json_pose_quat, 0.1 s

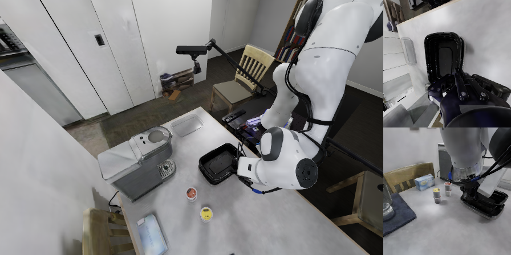R 498 74 112, -4 -48 -88, 8 87 -48, 9. Camera 822 175 746, -40 -52 -75, -79 61 0
{"arm": {"position": [0.498, 0.074, 0.112], "rotation": [0.012, -0.042, -0.968, 0.248], "gripper": 0.009}}

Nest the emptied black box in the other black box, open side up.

{"arm": {"position": [0.497, 0.072, 0.113], "rotation": [0.013, -0.043, -0.968, 0.248], "gripper": 0.000}}
